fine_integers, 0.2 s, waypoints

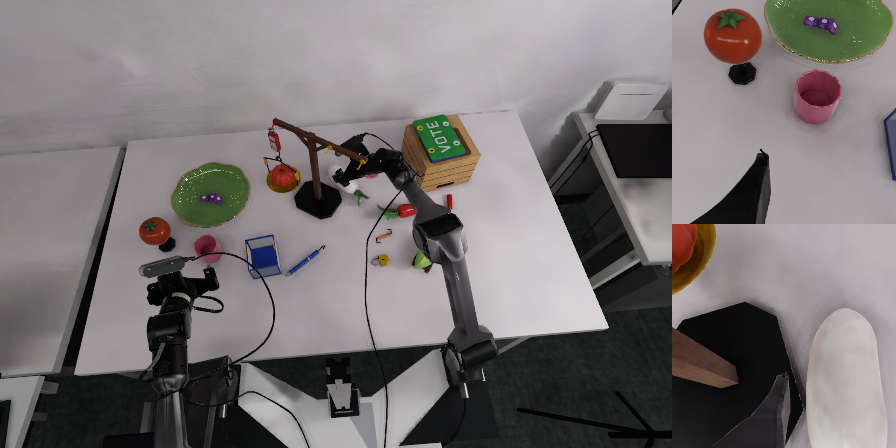R 572 -59 80, 45 47 -76, 64 -76 -9, 80. L 209 343 205, 73 18 -66, 22 -98 -2, 95. Camera -148 1 1034, 49 -1 -87, -7 -100 -3
57150,-5950,7996,-25351,-8707,-8881,7980,20874,34254,20482,-27503,-2858,-12454,9457

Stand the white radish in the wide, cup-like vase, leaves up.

58343,-4760,5895,-25643,-8600,-8750,7982,20862,34252,20462,-27507,-2865,-12448,9544
